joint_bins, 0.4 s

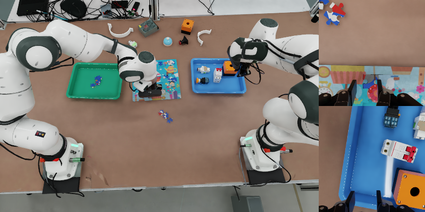R joints -36 -24 52 -157 30 137 -107, 370 -449 152, 0 0 -100, 99 14 0, 36. L joints -15 37 -41 -120 39 143 95, 317 53 34, 0 0 -100, -4 100 0, 35. Camera -233 9 1076, 41 0 -91, -4 -100 -1

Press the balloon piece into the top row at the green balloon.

128 128 128 128 128 128 128 103 126 127 130 128 126 129 129 98
